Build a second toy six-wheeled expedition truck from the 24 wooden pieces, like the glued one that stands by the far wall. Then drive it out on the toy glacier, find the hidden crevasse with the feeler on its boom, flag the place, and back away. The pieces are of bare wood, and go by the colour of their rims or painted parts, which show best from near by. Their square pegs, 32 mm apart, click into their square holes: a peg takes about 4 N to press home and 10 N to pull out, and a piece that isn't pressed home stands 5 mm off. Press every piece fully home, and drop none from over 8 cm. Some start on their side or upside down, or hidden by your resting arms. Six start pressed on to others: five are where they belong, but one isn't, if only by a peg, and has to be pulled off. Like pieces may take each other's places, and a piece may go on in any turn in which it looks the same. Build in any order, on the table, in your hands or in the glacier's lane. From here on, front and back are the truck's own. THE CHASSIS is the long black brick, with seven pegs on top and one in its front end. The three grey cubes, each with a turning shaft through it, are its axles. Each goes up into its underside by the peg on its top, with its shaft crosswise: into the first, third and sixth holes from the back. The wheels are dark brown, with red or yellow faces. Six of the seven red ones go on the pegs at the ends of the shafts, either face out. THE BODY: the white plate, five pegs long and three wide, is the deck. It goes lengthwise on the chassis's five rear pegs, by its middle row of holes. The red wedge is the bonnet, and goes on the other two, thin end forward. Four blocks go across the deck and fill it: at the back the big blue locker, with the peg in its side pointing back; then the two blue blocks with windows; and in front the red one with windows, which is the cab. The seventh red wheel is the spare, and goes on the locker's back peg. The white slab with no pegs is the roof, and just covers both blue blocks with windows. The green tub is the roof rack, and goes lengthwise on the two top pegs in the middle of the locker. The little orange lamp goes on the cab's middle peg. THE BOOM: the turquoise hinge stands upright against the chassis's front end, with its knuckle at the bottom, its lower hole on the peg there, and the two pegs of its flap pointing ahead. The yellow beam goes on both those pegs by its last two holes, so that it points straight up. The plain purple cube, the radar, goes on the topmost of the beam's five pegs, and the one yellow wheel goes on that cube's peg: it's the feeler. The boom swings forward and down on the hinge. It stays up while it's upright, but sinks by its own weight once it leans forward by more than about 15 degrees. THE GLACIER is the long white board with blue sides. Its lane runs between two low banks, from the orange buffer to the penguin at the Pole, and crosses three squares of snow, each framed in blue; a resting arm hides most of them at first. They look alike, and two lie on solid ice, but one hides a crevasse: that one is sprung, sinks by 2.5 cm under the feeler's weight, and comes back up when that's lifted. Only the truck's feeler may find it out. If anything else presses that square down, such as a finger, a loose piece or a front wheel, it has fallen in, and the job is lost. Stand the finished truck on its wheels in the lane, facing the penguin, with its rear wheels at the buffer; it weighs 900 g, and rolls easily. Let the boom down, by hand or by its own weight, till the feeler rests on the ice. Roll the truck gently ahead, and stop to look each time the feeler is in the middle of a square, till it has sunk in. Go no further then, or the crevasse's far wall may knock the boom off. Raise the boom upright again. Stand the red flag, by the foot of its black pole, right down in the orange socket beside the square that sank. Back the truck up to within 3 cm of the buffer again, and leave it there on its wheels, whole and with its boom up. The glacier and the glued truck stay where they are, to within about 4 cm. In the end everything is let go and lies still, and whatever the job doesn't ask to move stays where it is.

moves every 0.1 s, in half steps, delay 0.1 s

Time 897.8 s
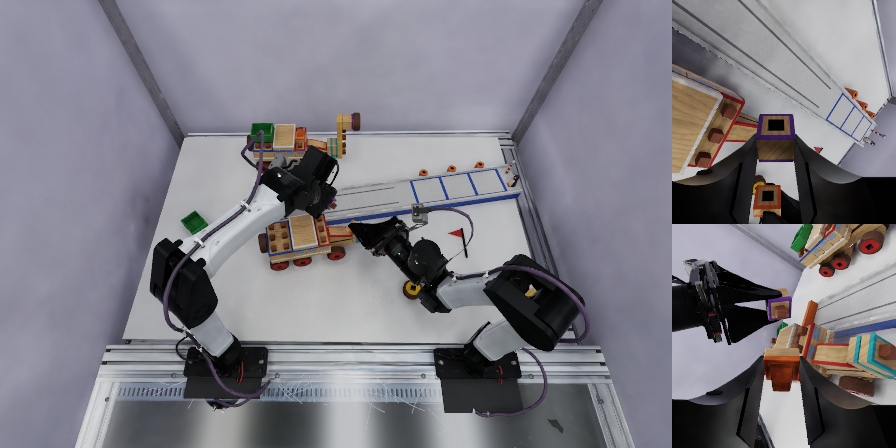C559 R504698362439494579537586535031 L487697380506580560560449562031

L500494500
L500496500
hold
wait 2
R496538498493496470490
R491576494484492442490
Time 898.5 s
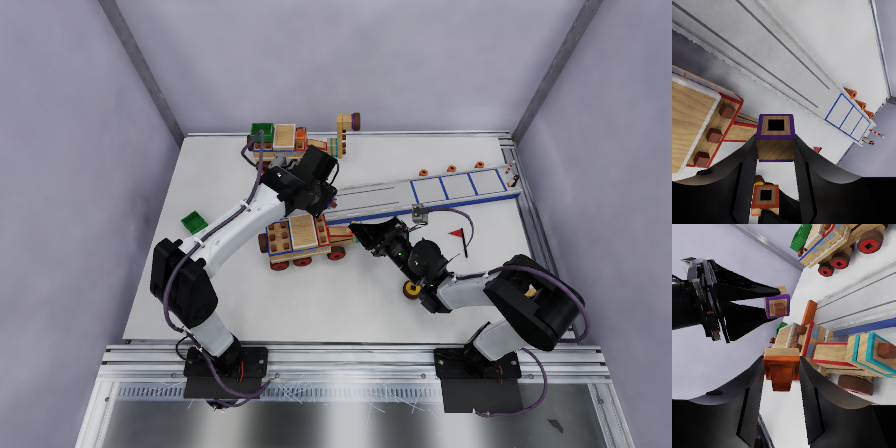C559 R504698362439495579537586534031 L487697380506579561559448562031

R491582482483484413490
R491562472487474398490
R498530454493464396490
R507524435496454394490
R521538417493448393490
